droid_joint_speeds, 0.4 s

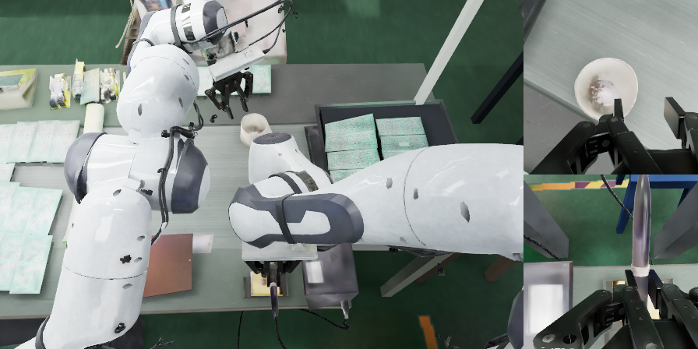R joints 10 5 36 -138 20 119 29, 213 26 118, -50 -1 -86, -2 100 0, 17. L joints -14 57 10 -51 -24 88 -38, 677 115 125, -36 -23 -90, -53 85 0, 43. Camera 9 53 951, 49 0 -87, -1 -100 0

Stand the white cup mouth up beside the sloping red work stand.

[-0.01, 0.09, -0.03, 0.06, -0.06, 0.02, 0.01, 1.00, 0.00, 0.00, 0.00, 0.00, 0.00, 0.00, 0.00, 0.50]
